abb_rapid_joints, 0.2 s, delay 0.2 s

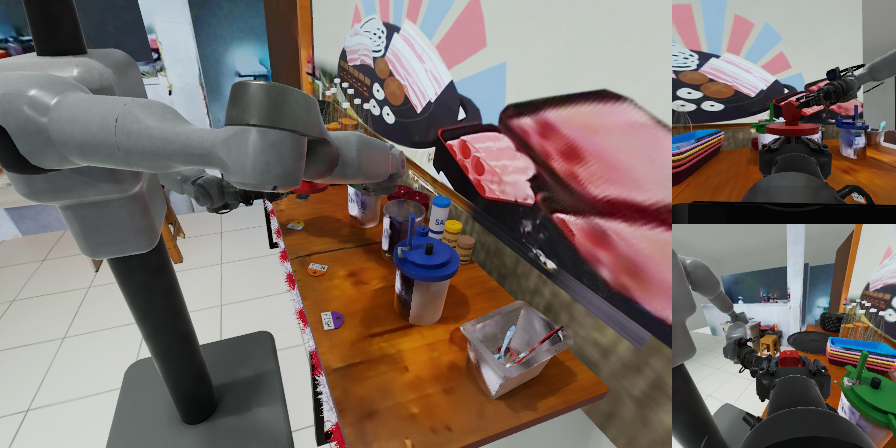R joints 29 56 -85 75 80 15 -64, 448 93 233, -33 89 -31, 94 35 -1, 48. L joints 74 -46 10 -119 -17 -13 -34, 440 98 167, 95 -28 9, -28 -96 -1, 10. Camera 266 -771 590, 25 81 -53, 96 -29 -1
T_ROB_R: MoveAbsJ [29.4,55.6,-84.9,75.1,80.2,14.8,-63.9], vmax, fine, tool0;
T_ROB_R: g_MoveTo 47.9;
T_ROB_L: MoveAbsJ [73.7,-45.7,9.7,-119.0,-17.4,-12.9,-34.1], vmax, fine, tool0;
T_ROB_L: g_MoveTo 9.5;

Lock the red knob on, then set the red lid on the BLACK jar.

T_ROB_R: MoveAbsJ [31.7,45.1,-87.1,93.6,78.7,10.1,-41.6], vmax, fine, tool0;
T_ROB_R: g_MoveTo 4.4;
T_ROB_L: MoveAbsJ [73.5,-45.7,9.9,-118.9,-17.4,-13.2,-33.5], vmax, fine, tool0;
T_ROB_L: g_MoveTo 0.0;
